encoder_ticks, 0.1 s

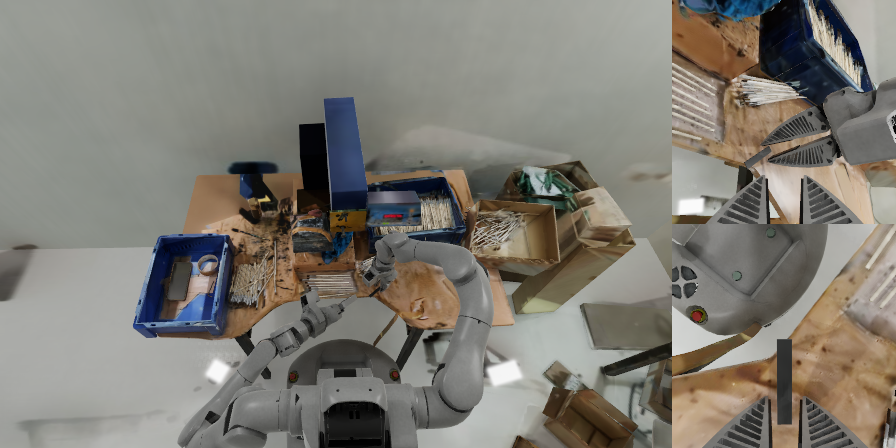R joints 32 -25 -138 -82 25 -5 49, 528 -150 19, 1 0 -100, 78 63 1, 21. L joints 89 42 15 -138 -104 23 37, 425 -26 137, 59 -64 -50, 0 -62 79, 25. Camera -131 34 1445, 56 -1 -83, -2 -100 0
2408,1767,473,1111,2332,1994,2607,21,3055,2522,2221,479,863,2315,2464,25

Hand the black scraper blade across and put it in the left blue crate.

2405,1769,471,1113,2328,1997,2605,22,3055,2522,2221,479,863,2315,2464,26
